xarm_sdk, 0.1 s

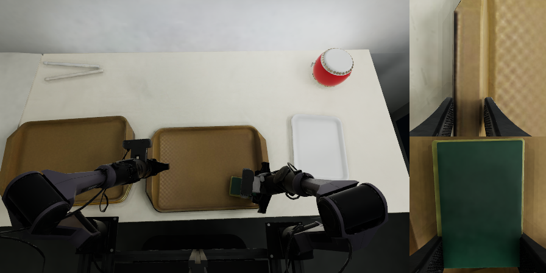R 157 -201 21, 7 24 -97, 99 -12 4, 56. L 220 165 38, 33 -7 -94, 8 -99 10, 27. Camera -12 -13 942, 36 -1 -93, 3 -100 2
right.set_servo_cartesian([156.6, -201.3, 21.2, 177.8, -14.4, 83.8])
right.set_gripper_position(481)
left.set_servo_cartesian([220.5, 164.6, 38.4, 173.9, -18.9, 6.5])
left.set_gripper_position(231)

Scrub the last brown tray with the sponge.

right.set_servo_cartesian([145.2, -165.6, 17.3, 179.6, -14.1, 84.8])
right.set_gripper_position(129)
left.set_gripper_position(0)
